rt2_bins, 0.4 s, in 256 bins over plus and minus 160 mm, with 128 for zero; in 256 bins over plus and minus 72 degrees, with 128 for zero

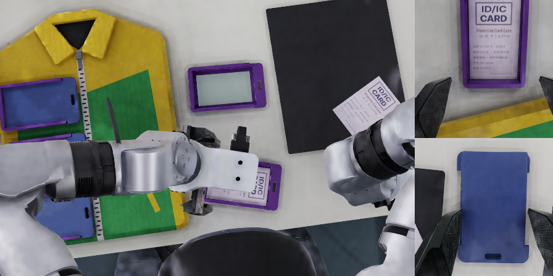R 154 -258 15, 5 -46 -88, -99 -10 -1, 59. L 180 -4 40, -9 -32 -94, -97 26 1, 79. Camera 93 17 987, 15 -2 -99, -14 -99 0

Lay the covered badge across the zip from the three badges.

0 128 130 138 128 128 120 107 131 133 116 127 128 129 6
